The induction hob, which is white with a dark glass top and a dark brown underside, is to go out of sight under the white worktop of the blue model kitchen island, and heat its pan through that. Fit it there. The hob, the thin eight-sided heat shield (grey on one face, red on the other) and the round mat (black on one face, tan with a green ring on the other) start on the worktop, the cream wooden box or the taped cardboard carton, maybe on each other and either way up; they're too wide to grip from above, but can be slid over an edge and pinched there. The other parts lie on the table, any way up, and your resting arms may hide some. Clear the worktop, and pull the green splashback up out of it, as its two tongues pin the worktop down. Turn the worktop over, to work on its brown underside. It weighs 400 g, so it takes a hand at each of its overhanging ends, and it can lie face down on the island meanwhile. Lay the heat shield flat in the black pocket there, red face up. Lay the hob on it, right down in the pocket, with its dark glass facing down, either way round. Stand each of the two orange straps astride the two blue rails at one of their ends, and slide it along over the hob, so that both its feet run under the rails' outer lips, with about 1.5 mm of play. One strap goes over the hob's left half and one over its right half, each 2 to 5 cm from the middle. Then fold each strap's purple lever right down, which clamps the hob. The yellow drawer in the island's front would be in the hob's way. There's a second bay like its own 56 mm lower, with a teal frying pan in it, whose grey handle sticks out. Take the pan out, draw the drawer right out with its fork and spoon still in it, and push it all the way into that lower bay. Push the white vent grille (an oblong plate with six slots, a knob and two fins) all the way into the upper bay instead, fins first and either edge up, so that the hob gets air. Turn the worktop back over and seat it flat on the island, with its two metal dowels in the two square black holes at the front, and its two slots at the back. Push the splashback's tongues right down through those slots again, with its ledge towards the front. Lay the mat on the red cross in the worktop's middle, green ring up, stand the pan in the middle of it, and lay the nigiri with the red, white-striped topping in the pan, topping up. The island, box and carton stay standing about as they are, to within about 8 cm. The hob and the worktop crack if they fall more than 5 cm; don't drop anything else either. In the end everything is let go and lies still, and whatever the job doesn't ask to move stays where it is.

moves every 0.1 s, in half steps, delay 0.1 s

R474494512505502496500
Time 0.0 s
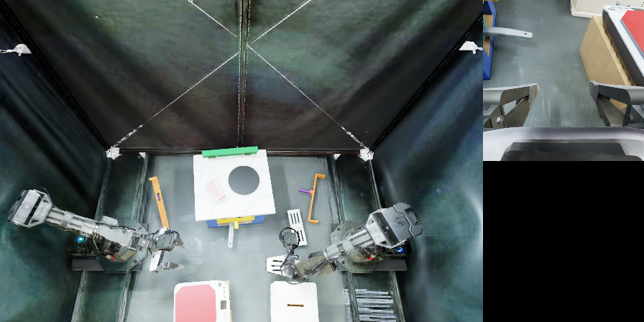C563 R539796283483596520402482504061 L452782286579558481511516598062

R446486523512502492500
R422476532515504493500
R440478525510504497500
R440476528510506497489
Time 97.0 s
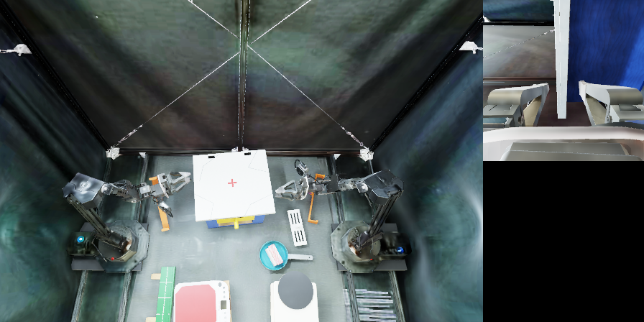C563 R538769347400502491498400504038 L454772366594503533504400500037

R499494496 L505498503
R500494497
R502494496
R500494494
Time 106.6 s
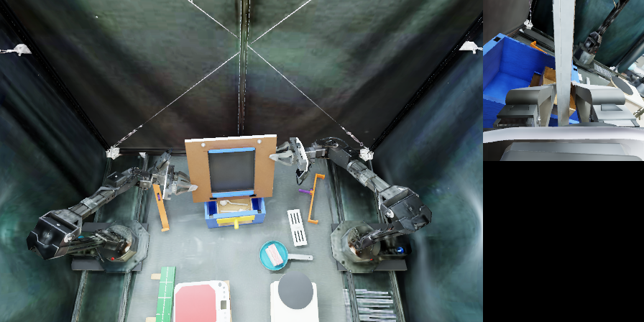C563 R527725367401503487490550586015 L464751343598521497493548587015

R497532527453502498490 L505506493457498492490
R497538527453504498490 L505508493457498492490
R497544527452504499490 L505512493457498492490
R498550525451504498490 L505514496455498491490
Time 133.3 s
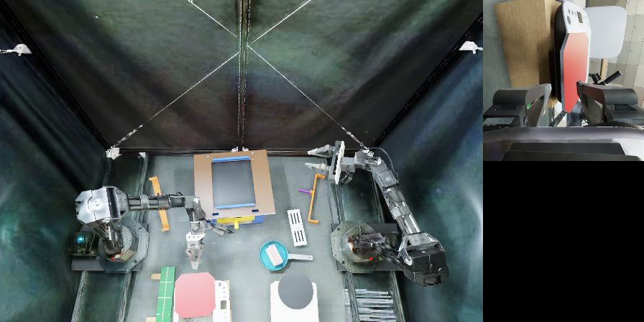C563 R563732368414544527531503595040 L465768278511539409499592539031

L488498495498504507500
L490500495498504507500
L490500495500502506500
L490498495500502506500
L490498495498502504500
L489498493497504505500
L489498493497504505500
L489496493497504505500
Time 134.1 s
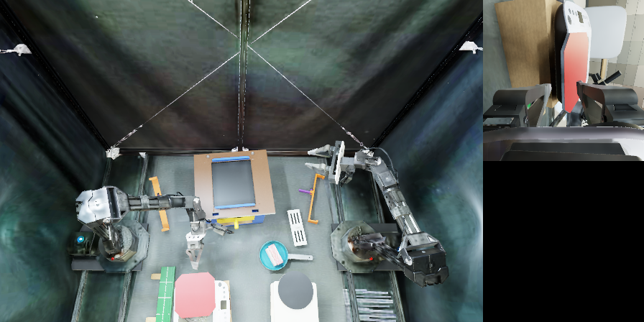C563 R563732368414544527531503595040 L464768278511539409499592539031

L490498495498502504500
L490498495
L490498495500502506500
L489498496500502506500
L488498495500504506500
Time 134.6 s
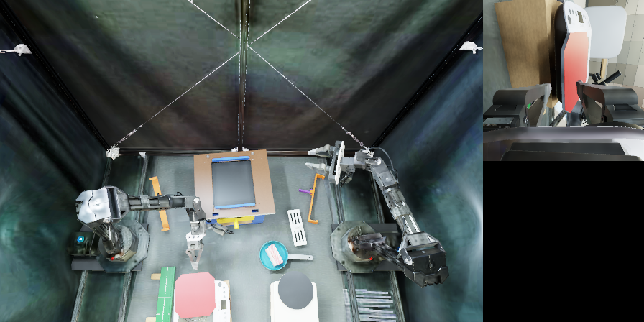C563 R563732368414544527531503595040 L464768278511539409499592539031

L489496493497504505500
L489496493497502505500
L490496495497502505500
L490498495500502506500
L490498495500502506500
L489498496500502506500
L488498495500504506500
L488498495500504506500
L489496493497502505500
L490496495497502505500
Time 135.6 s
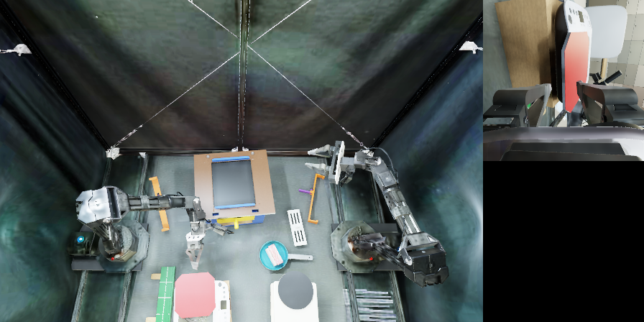C563 R563732368414544527531503595040 L464768278511539409499592540031

L489496493497502505500
L488498495498504507500
L488498495498504507500
L489498496500502506500
L490498495498502504500
L490498495498502504500
L491502484497502505500
L492506472497502505500
L492506472497502505500
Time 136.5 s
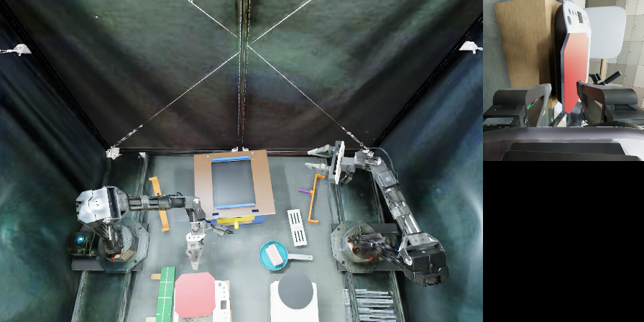C563 R563732368414544527531503595040 L465769276511539409499592539031

L491506474497502505500
L490508477500502506500
L490508477500502506500
L490508479498504507500
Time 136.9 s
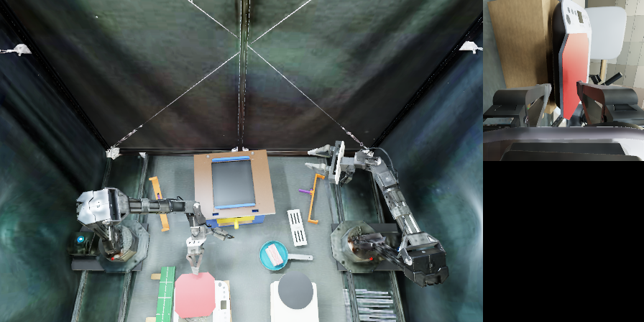C563 R563732368414544527531503595040 L465770273511539409499592539031

L490506479497504505500
L492506481497502505500
L490506479
L490506482500502506500
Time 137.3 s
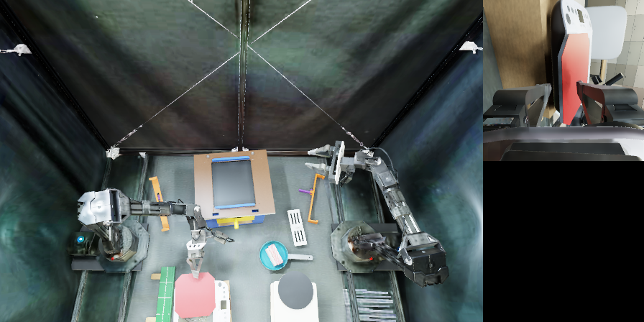C563 R563732368414544527531503595040 L465771270511539409499592539031

L488504486500504506500
L488502492498504507500
L489500493497502505500
L488500495497502505500
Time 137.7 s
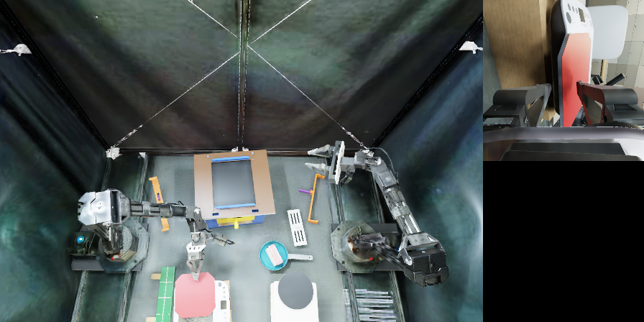C563 R563732368414544527531503595040 L465771269511539409499592539031

L488500495497502505500
L489500496500502506500
L489498496500502506500
L489500496498504507500
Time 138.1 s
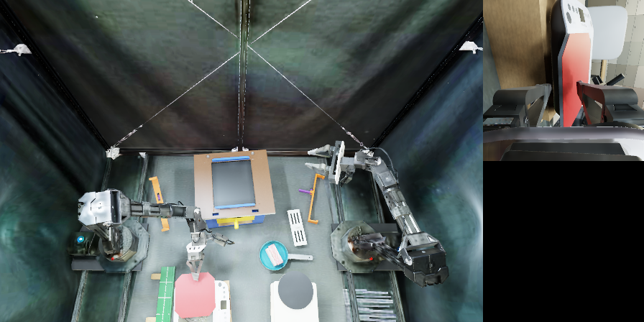C563 R563732368414544527531503595040 L465772269511539409499592539031

L489498496498504507500
L489498496498502507500
L490498495500502506500
L490498495500502506500
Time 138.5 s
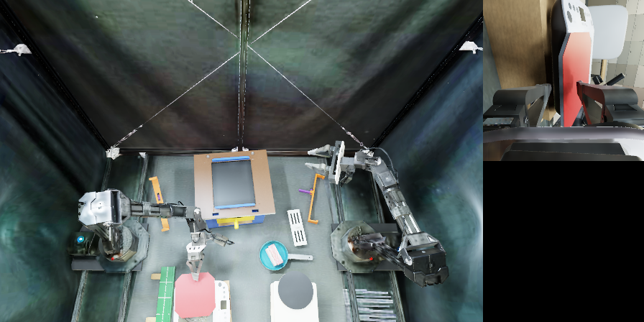C563 R563732368414544527531503595040 L465772269511539409499592539031

L490498495497502505500
L490498495497502505500
L489498496497502505500
L489498496500504506500
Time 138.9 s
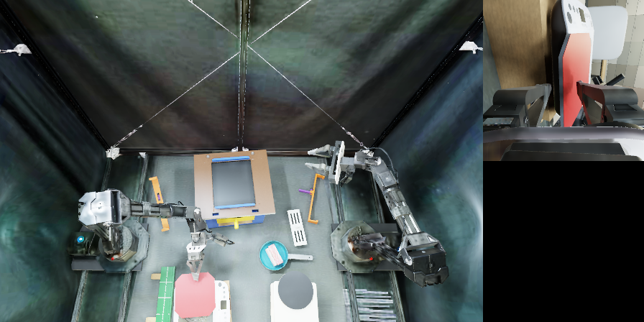C563 R563732368414544527531503595040 L465772269511539409499592539031

L489498496500502506500
L489498496497502505500
L489498496498502507500
L489498496498502507500
L489498496497502505500
L489498496497502505500
L489498496500502506500
L489498496500504506500
L489498496500504506500
L488498495497504505500
L490498495497502505500
L490498495497502505500
L489498496498502507500
L489498496500502506500
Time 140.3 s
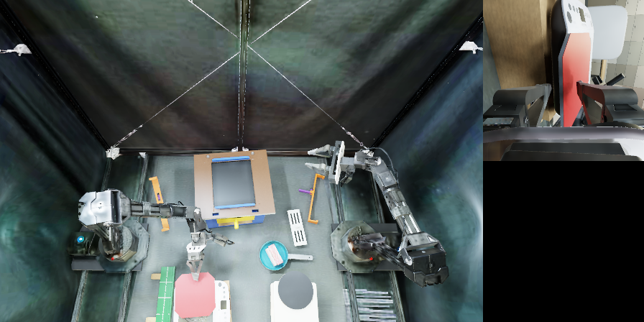C563 R563732368414544527531503595040 L465772269511539409499592539031

L489498496500502506500
L489498496500502506500
L488498495497504505500
L488498495497504505500
L489498496498502507500
L489498496500502506500
L485496495500502506500
L479496491498502507500
L479496491498502507500
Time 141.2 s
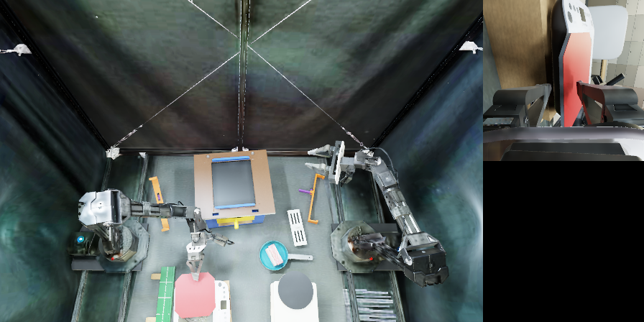C563 R563732368414544527531503595040 L465772269511539409499592539031

L484496493498502504500
L492496497
L499498498
L499498498
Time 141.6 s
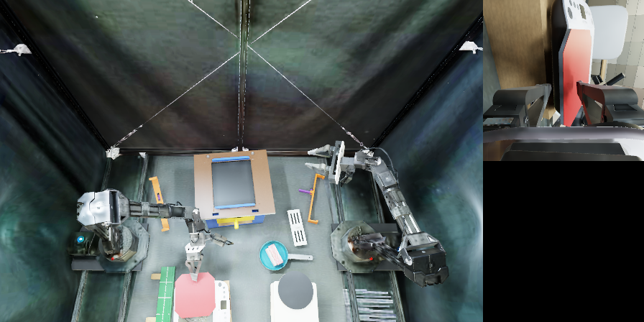C563 R563732368414544527531503595040 L464772269511539409498592539031

L497496497
L497494497
L496494498
L496496498
L496496498
L496496498
L496496498
L496496498
L495496497
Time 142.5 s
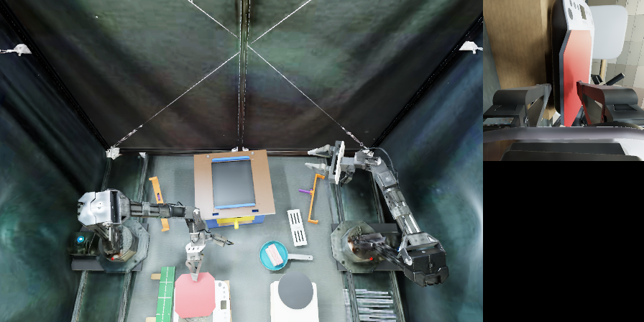C563 R563732368414544527531503595040 L464772269511539408498592539031

L496498498
hold
hold
L499498498500502503482
